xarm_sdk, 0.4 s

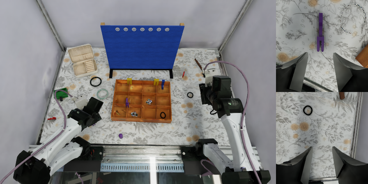R 241 -327 214, 70 -12 -70, 9 -96 25, 41. L 168 281 73, 48 28 -83, 53 -85 2, 52. Camera -176 25 981, 50 0 -87, 0 -100 0
right.set_servo_cartesian([240.9, -326.9, 213.9, 160.4, -41.7, 18.8])
right.set_gripper_position(374)
left.set_servo_cartesian([168.4, 280.6, 72.6, 178.7, -33.9, 32.8])
left.set_gripper_position(482)

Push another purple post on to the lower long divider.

right.set_servo_cartesian([244.1, -322.9, 223.6, 164.7, -47.4, 14.9])
right.set_gripper_position(373)
left.set_servo_cartesian([165.4, 282.3, 70.7, 180.1, -33.6, 32.0])
